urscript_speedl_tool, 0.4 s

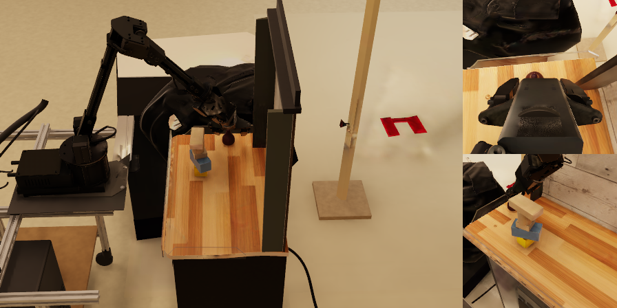R -6 906 1150, 6 79 60, 100 -2 -8, 51. Camera 966, 0 65 76, 100 0 0

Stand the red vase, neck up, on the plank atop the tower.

speedl(in_tool([0.014, -0.008, 0.009, 0.00, 0.00, 0.00]), a=5)
rq_move(0)
